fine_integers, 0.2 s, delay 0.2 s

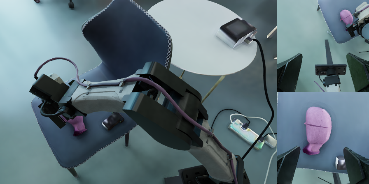R 310 148 566, 45 32 -84, 61 -79 3, 86. L 280 332 899, 45 -1 -89, 0 -100 1, 87. Camera 31 -6 1162, 47 -16 -87, -19 -98 8
30970,14821,56597,-27069,-9379,-8211,8649,28039,33234,89878,30486,-12,7293,8700

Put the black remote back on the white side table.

29949,10693,58198,-23618,-16175,-6737,8106,28037,33223,89882,30479,-22,7294,8700
